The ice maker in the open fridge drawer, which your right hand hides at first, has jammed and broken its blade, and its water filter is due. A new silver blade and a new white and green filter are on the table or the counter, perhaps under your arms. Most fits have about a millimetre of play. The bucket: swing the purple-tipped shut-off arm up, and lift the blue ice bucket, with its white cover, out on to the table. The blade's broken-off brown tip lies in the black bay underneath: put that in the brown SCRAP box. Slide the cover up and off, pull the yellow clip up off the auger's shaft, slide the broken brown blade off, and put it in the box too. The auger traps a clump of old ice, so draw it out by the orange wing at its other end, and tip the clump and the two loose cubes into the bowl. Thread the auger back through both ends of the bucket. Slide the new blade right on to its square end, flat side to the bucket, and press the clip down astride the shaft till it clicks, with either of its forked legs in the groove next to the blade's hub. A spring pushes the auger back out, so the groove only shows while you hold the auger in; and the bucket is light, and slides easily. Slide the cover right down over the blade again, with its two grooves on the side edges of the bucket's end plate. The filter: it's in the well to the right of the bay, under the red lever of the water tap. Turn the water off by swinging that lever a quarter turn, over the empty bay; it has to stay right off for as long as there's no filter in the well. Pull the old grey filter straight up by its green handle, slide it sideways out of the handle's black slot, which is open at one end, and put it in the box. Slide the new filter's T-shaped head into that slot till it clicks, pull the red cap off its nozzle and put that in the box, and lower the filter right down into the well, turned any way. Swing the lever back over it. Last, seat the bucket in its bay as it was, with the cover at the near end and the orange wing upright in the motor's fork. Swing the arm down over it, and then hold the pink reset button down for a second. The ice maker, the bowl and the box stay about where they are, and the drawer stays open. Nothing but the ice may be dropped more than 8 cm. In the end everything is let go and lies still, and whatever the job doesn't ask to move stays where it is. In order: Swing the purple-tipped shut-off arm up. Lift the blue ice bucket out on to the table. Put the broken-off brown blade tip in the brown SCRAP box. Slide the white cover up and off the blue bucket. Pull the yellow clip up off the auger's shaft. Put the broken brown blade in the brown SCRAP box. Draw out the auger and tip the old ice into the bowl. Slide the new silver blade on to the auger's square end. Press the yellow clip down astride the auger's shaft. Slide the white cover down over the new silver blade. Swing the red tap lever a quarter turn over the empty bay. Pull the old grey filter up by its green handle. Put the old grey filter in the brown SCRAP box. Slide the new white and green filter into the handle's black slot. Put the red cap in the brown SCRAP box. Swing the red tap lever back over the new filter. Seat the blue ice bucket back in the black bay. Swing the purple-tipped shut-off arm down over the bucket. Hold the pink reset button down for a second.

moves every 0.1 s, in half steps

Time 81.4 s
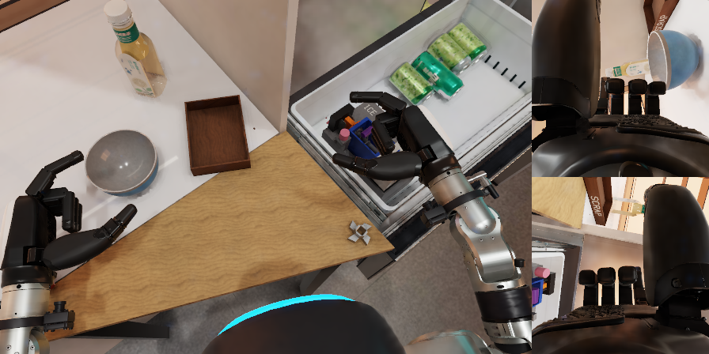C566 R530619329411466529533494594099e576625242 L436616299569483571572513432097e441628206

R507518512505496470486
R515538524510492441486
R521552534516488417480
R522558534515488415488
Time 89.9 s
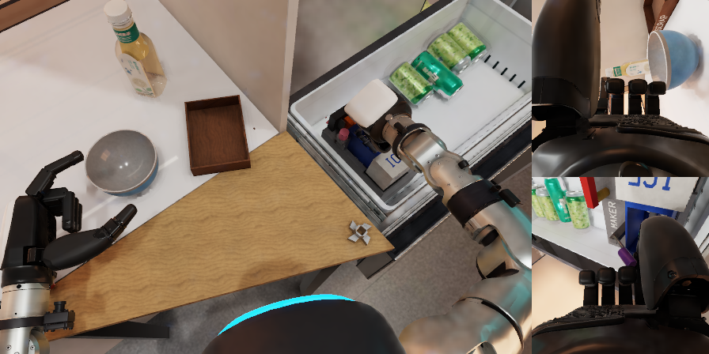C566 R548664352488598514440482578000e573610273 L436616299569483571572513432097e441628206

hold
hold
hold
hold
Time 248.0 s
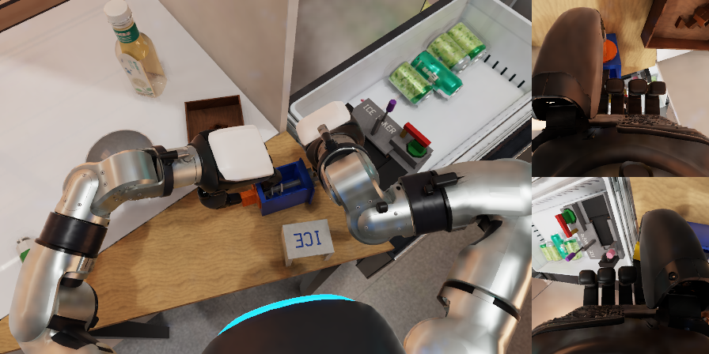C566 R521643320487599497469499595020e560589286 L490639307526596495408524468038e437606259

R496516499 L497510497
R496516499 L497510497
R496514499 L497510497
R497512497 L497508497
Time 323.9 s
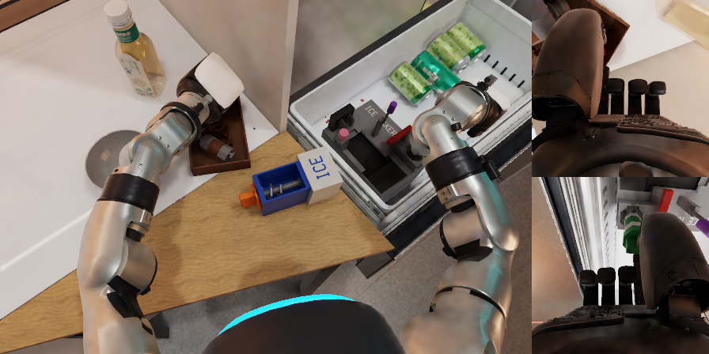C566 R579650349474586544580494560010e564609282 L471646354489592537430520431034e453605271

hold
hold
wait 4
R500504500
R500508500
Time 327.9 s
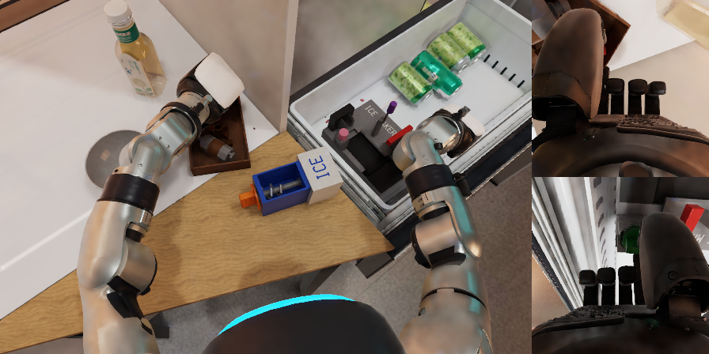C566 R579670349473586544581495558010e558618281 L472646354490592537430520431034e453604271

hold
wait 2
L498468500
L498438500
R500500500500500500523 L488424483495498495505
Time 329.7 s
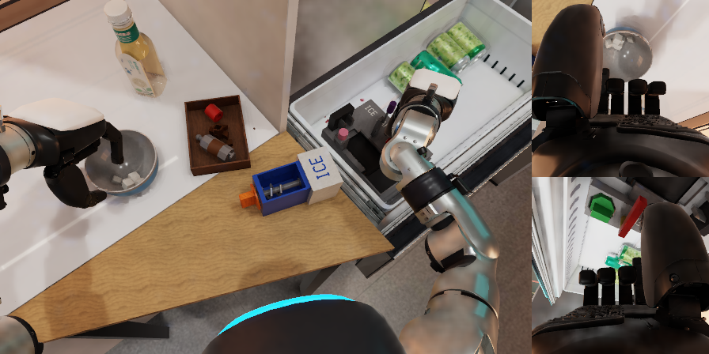C566 R564656359475587543547471584043e561617279 L436622307529595492474500404046e428597246

R478496521509482488505 L489488470493494486500
R500492508505496497500 L503496497
R503494505
R503494505
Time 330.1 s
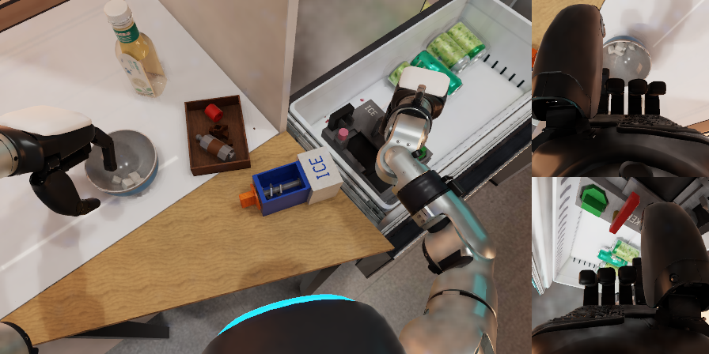C566 R562656360476587544541468586043e561618279 L436621305533594491475499403046e427596245

R503494505
R503494503
R501496502
hold
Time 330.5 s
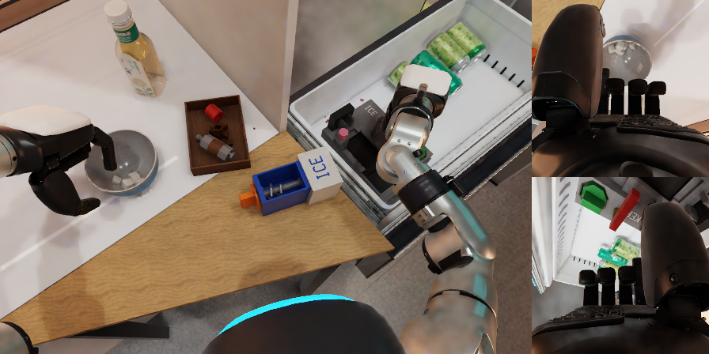C566 R562655361476586545541467585043e561618279 L436621305533594491475499403046e427596245

hold
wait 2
R500518500
R500538500
R504540493500502500500
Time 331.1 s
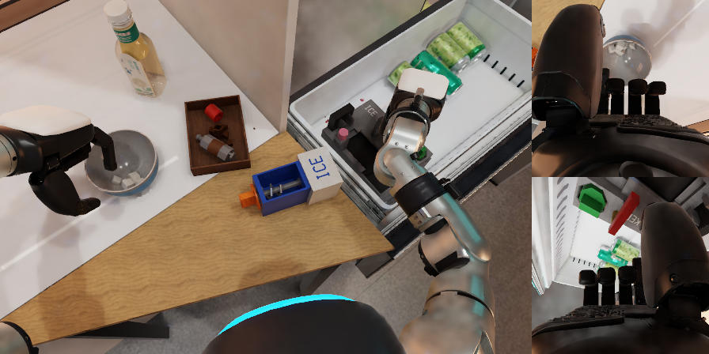C566 R562658361476586545541467585043e560619278 L436621305534594491475500403046e427596245

R510532484
R515514473
R514504468
R521500466
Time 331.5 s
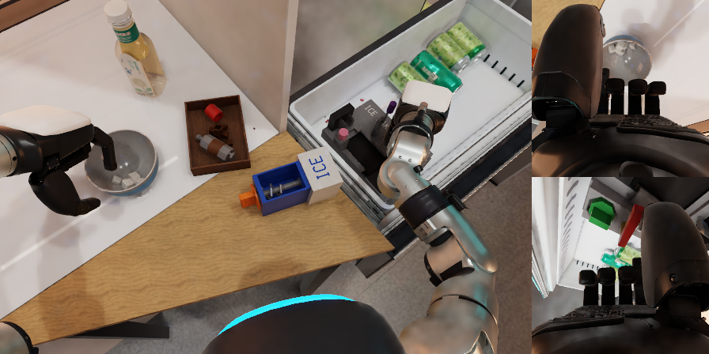C566 R566661356477586546542466584043e563621275 L436621305534594491475500403046e427596245

R523500466
R528498472
R530496477
R537496484
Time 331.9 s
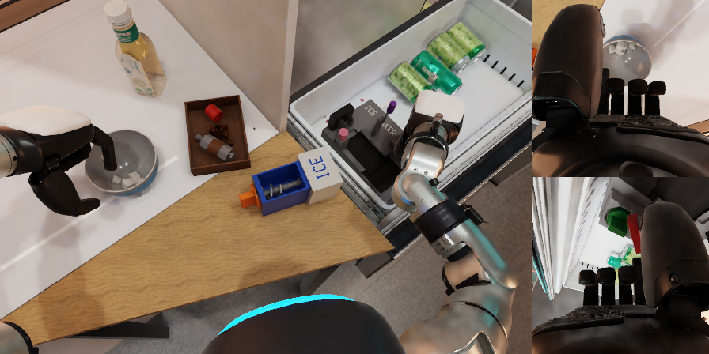C566 R571662351477586545542467585044e568621270 L436621305534594491475499403046e427596245

R538496489
R540496495
R539496499
R536498505
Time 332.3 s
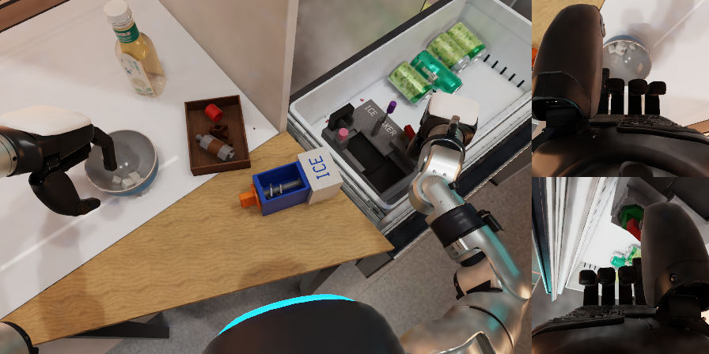C566 R576661351476586545541467585044e571620268 L436621305534594491475499403046e427596245

R536498505
R526498502
R516498500
R511498499
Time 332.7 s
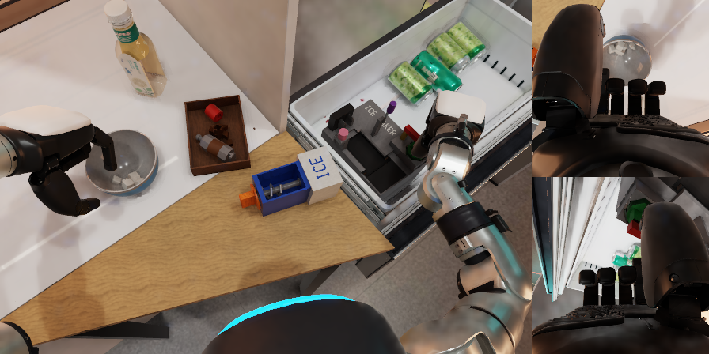C566 R579662351476586545541467585044e571620268 L436621305534594491475499403046e427596245

R511498499
R511498499
R511498499
R511496499
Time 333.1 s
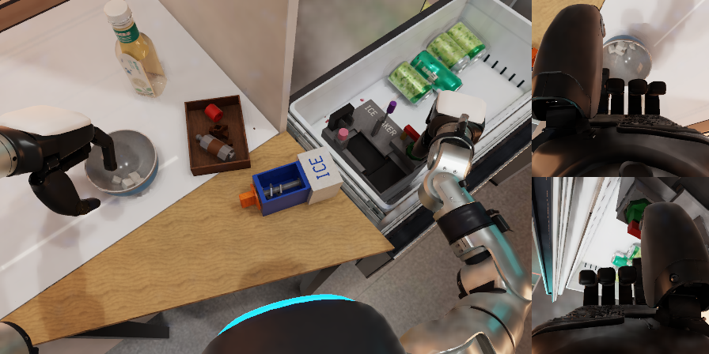C566 R579662351475586545542468585044e571620268 L436621305534594491475499403046e427596245

R509496498
R509498498
R509498498
R506498499
R506498499
R506498499
R503476495
R498454491
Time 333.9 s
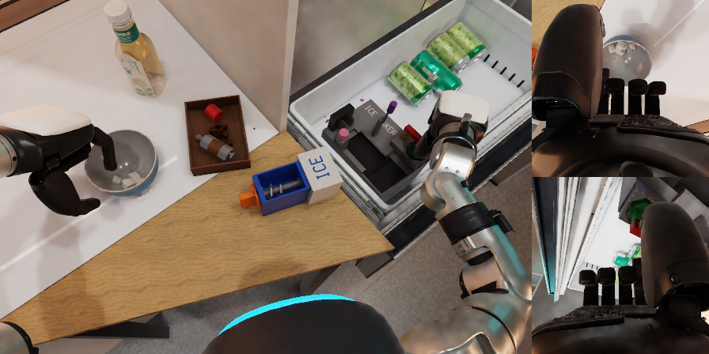C566 R580660351477586545543468584044e572619267 L436621305534594491475499403046e427596245

R480448483504486491507
R450456477506468485506
R415480467506442477511
R397488466509428471510
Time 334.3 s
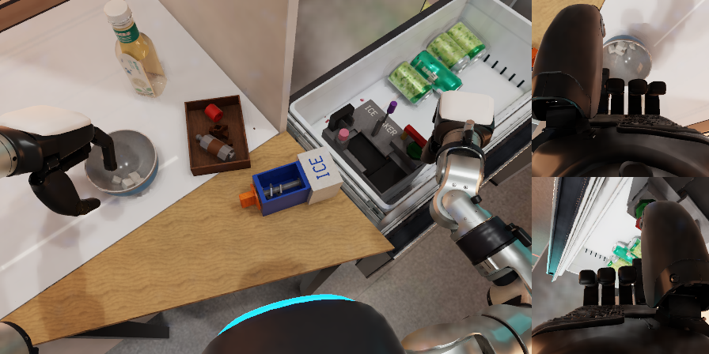C566 R578654346480588544529462588048e577615262 L436621305534594491475499403046e427596245

R382490477512418468513
R374484492513416470510
R374482508511414472512
R375492513504414474510
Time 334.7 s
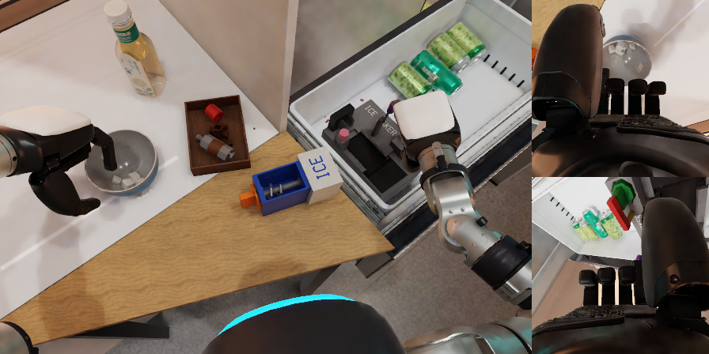C566 R558650344479589541472454584059e581610257 L436621305534594491475499403046e427596245

R380492518500414475513
R389494518497416477510
R399488508494416476512
R405486499490418475510
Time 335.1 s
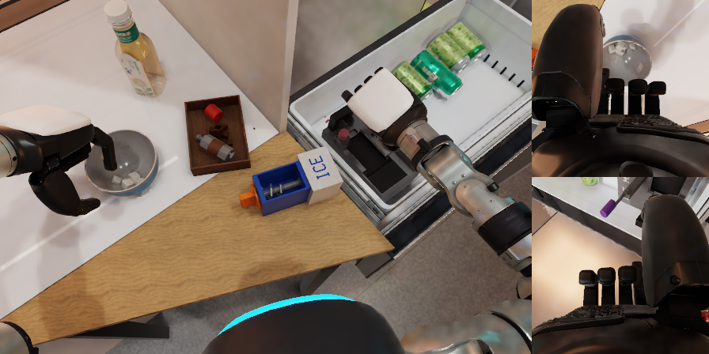C566 R541645349476591535432458561068e580605263 L436621305534594491475499403047e427596245

R415478479486418474510
R420476464484418473508
R427470435480420470507
R435466414477422468505
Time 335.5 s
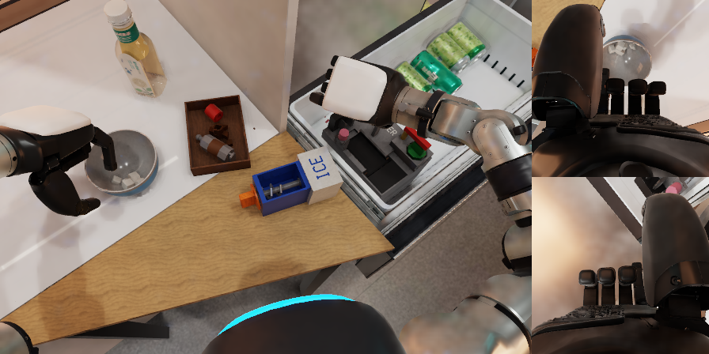C566 R527634345481596521404478516074e574597274 L436621305534594491475499403047e427596245

R439470388476426463505
R443478371474430456505
R447498357471436452505
R448512351469438449500
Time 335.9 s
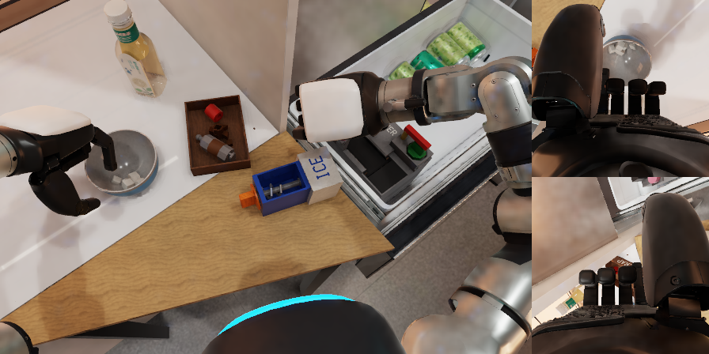C566 R520629327504600509402505481074e568588280 L436621305534594491475499403047e427596245

R461518390475456467500
R477516433483474486500
R485508468490488498500
R481500477493490502500
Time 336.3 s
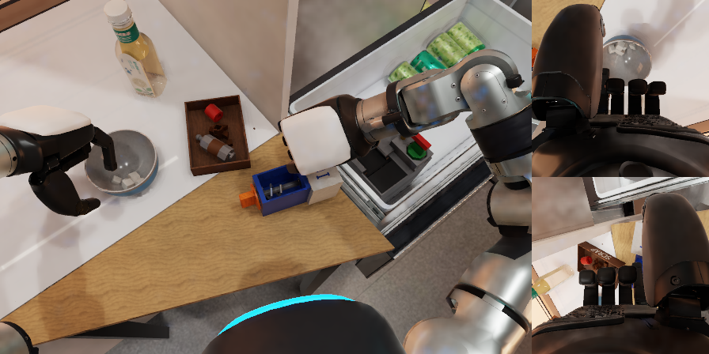C566 R518631318514599503406514470074e566586281 L436621305534594491475499403047e427596245

R482500481493492502500
R482498481495492503500
R487498486495494503500
R492496492
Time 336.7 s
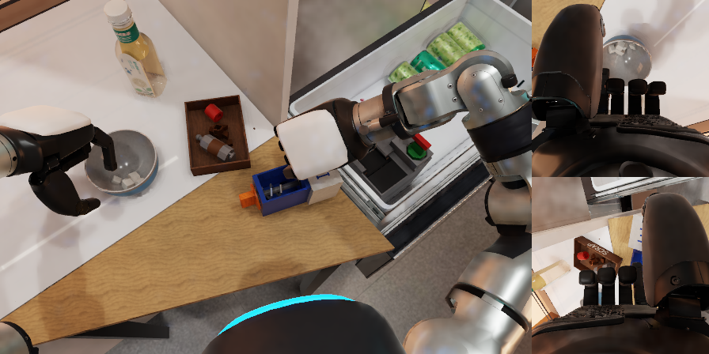C566 R517631316513599501407513467074e565586282 L436621305534594491475499403047e427596245

R495498497
hold
hold
hold
R500526498
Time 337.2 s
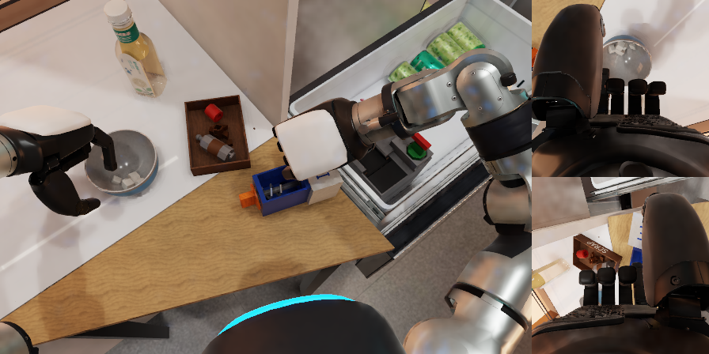C566 R516631316513599500407512466074e565587282 L436621305534594491475499403047e427596245

R501550496
R502558500502500499495
R502546507506500499495
R501524511506500499500
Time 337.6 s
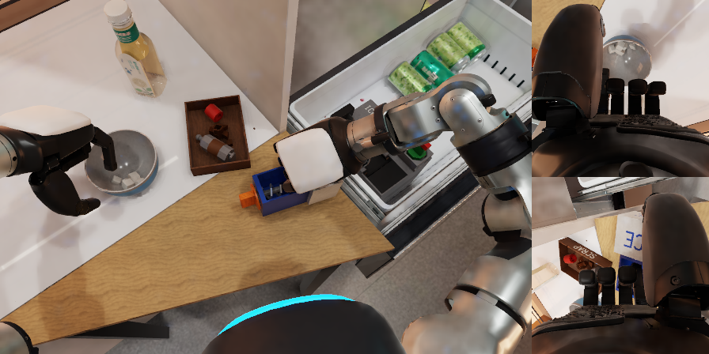C566 R517641314513599499407512465074e567591281 L436621305534594491475499403047e427596245

R500508508
R500498508
R501498504
R501498504502500500472
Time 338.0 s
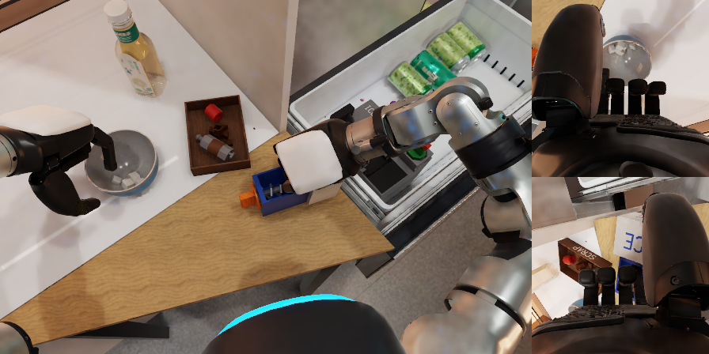C566 R517641315513599500407512465068e567592281 L436621305534594491475499403047e427596245

R499498504502500500472
R501500504502500500490
R501500502502500500490
R501500502502500500490
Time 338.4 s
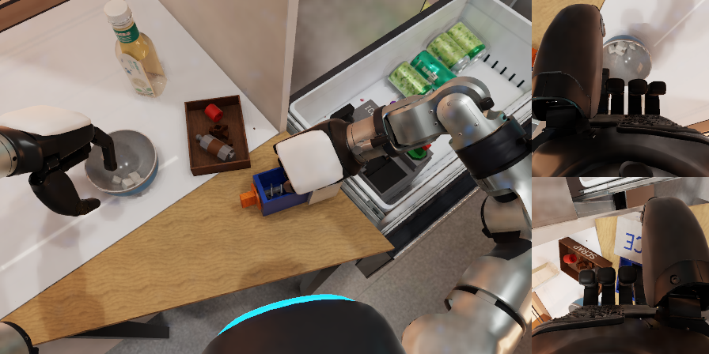C566 R517641315513599500407512465061e568592281 L436621305534594491475499403047e427596245

hold
hold
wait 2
R501482502
R500462502
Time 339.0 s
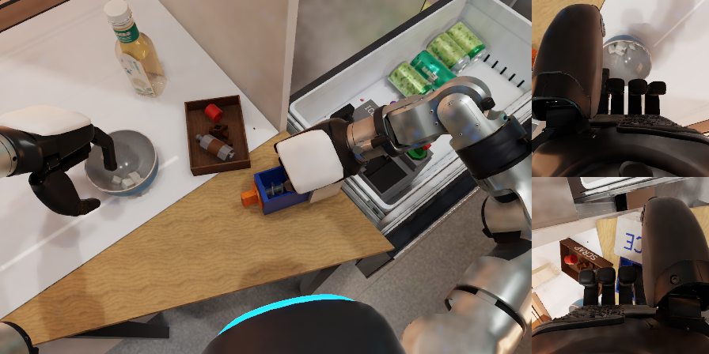C566 R518640316515599502407514466061e568591281 L436621305534594491475499403047e427596245

R501450496
R497446487496498507490
R530458487498502516490
R560470490501506523490
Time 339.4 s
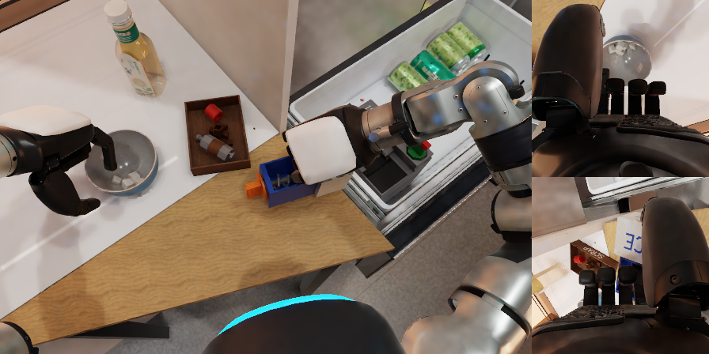C566 R522634315511599500406510469061e569588279 L436621305534594491475499403047e427596245

R576472510506512526490
R569468529510514527490e535486451
R560472548507522529490e520482468
R564490559504530526490
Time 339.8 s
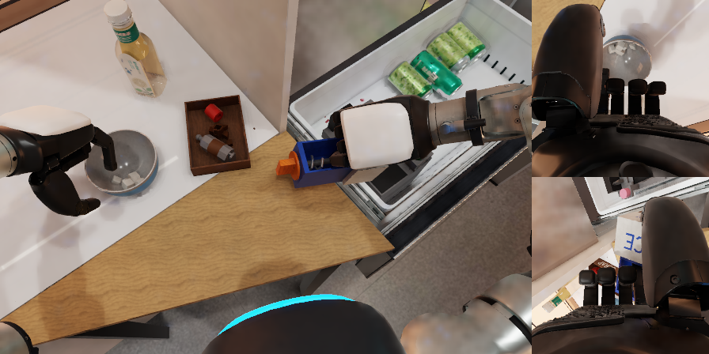C566 R535631321497600503402498481061e575588271 L436621305534594491475499403047e427596245

R557508553494536523490
R558508547493540521490
R552510531488542516490
R547512520486542513490
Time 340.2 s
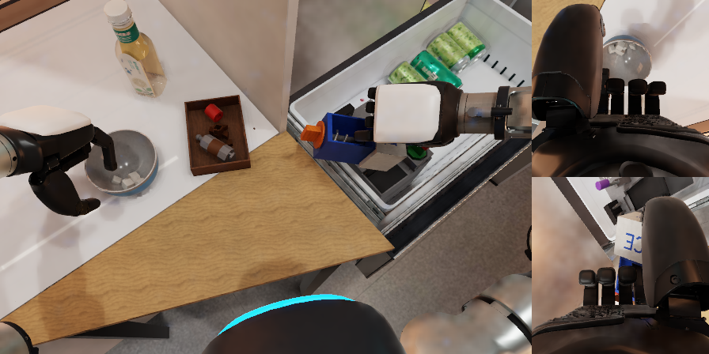C566 R547635329491600500401491506061e575589272 L436621305534594491475499403047e427596245

R537510507484542508490
R526506502482540506490
R512498509483540502490
R504496517485540501490
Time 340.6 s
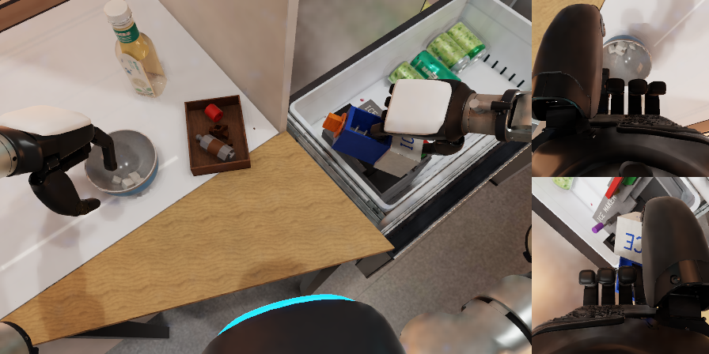C566 R555639330494599490406497534061e576590272 L436621305534594491475499403047e427596245

R494492523488542499490
R489486528492542498490
R492486525495542495490
R494490517496542491490
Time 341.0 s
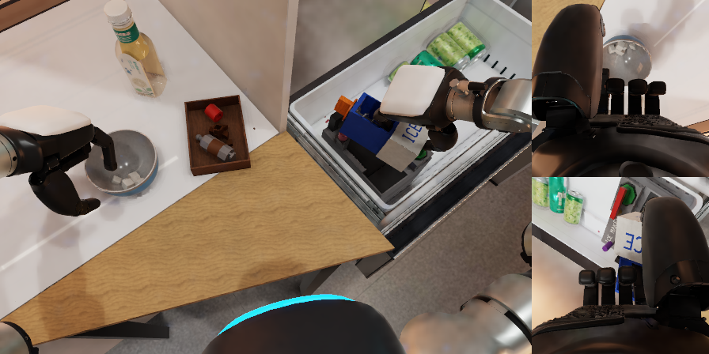C566 R557639335498599486418507557061e575591272 L436621305534594491475499403047e427596245

R498492508499542489490
R501494502503542488490
R504500499505538489490
R502506499507534489490
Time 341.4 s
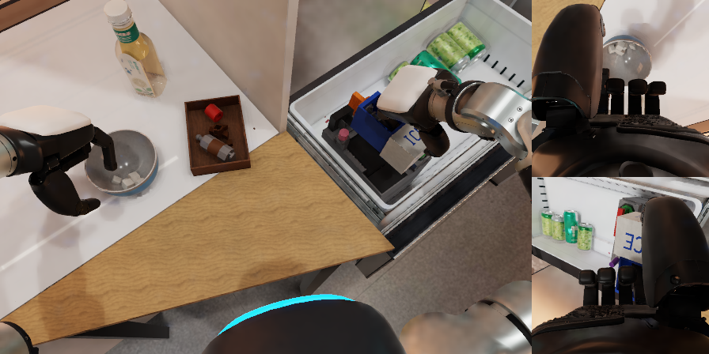C566 R559641334504599485436515575061e577590269 L436621305534594491475499403047e427596245

R497522505507520496490
R495536513507510498490
R496524516506502499490
R501504515506500499490
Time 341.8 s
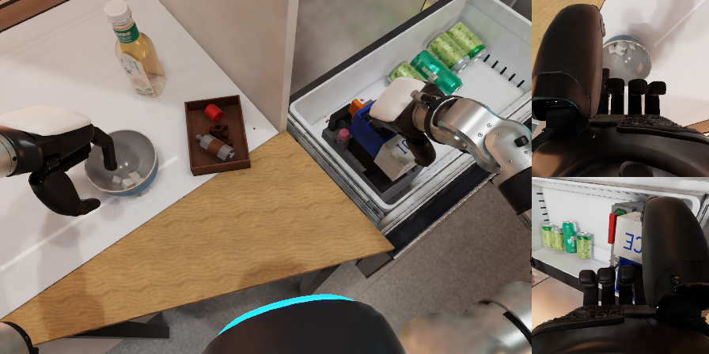C566 R558648334505599484442515580061e577592269 L436621305534594491475499403047e427596245

R501490513506498499490
R500488510506498499490
R500488508506498499490
R500488510506498499490
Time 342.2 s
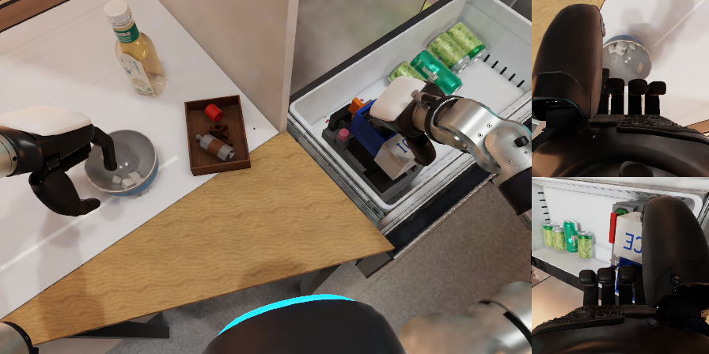C566 R558647335505599485441515580061e577592269 L436621305534594491475499403047e427596245

R500488508
R501492506
R497492503
R499494504
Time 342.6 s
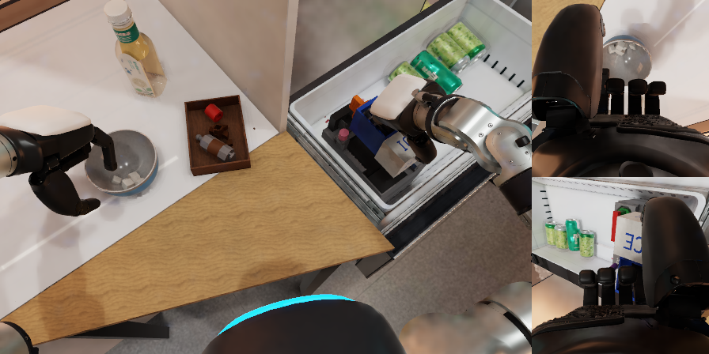C566 R558647335505599487441514580061e577592269 L436621305534594491475499403047e427596245

R500496502
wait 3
R501506502
R503512505500502500490
R503526503
